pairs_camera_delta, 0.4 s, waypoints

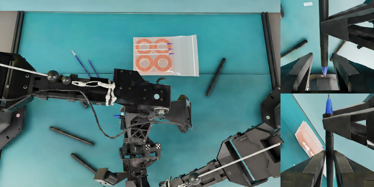R -10 80 705, -9 -97 22, 49 -24 -84, 9. L -41 60 686, -39 25 88, -5 95 -29, 25. Camera 801, 0 -30 -95

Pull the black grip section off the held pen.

R: position x=+0 y=+0 z=+0 rotation rx=-0.1 ry=+0.0 rz=+0.0 grip=-9 | L: position x=+1 y=+2 z=-2 rotation rx=-0.2 ry=+0.2 rz=+0.2 grip=+1
